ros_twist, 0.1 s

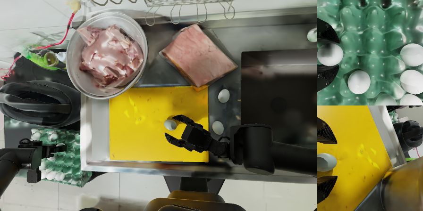R 210 90 270, 23 74 -63, 90 -41 -16, 60. L 75 680 100, -7 3 -100, 4 100 3, 41. Camera 299 7 1081, -1 16 -99, 1 -99 -16

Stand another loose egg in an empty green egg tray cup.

right_twist: {linear: {x: 0.024, y: 0.025, z: -0.101}, angular: {x: 0.00, y: -0.02, z: 0.10}}
right_gripper: {position: 0.062}
left_twist: {linear: {x: 0.000, y: 0.000, z: 0.000}, angular: {x: 0.00, y: 0.00, z: 0.00}}
left_gripper: {position: 0.035}
